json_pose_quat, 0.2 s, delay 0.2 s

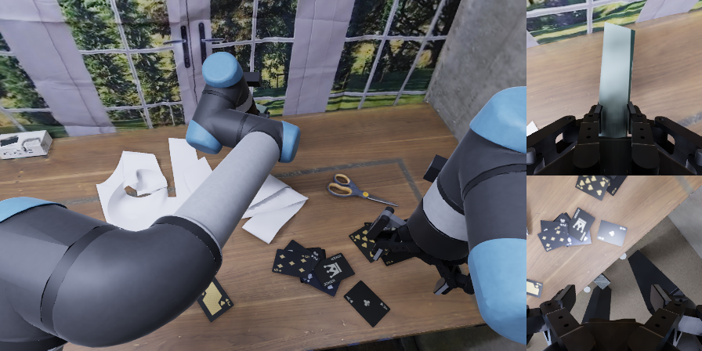R 327 -247 304, -1 2 -100, -68 -73 -1, 85. L 848 -74 138, 37 -22 -90, -33 -94 10, 25. Camera 163 -4 775, 62 -10 -78, -15 -99 0
{"right": {"position": [0.327, -0.247, 0.304], "rotation": [0.009, -0.930, 0.368, 0.010], "gripper": 0.085}, "left": {"position": [0.848, -0.074, 0.138], "rotation": [0.084, 0.964, -0.151, 0.203], "gripper": 0.025}}

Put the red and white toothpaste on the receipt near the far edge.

{"left": {"position": [0.871, -0.168, 0.061], "rotation": [0.080, 0.920, -0.260, 0.282], "gripper": 0.000}}
